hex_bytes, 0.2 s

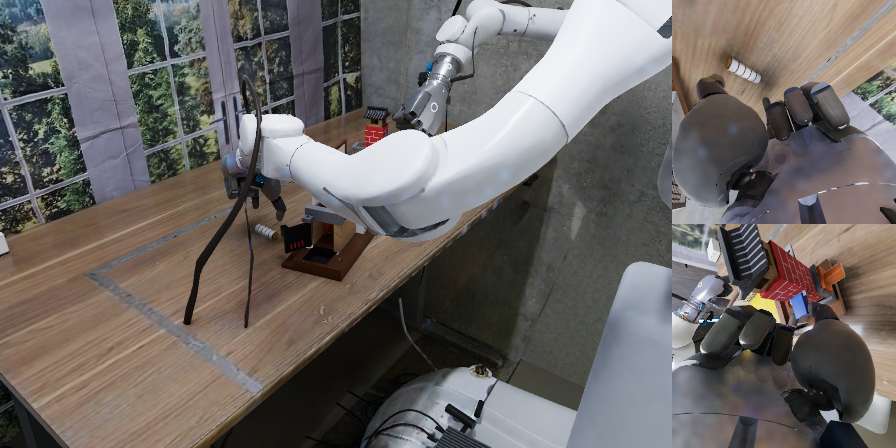R 139 417 1129, -66 69 28, 37 -1 93, 18, tips -66 -146 227, -65 -176 228, -38 -144 129, -10 -143 128, 2 -156 117. L -149 490 958, 1 100 -1, -72 1 69, 66, tips -73 125 224, -73 205 225, -30 148 125, -9 148 127, 6 160 114. Camera 550, 0 48 88, 100 0 0

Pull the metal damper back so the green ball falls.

7B17FF7B2800800800F39800800800800800800800800800800800800800800800800800800800800800467800800800800800800800800800800800800800800800
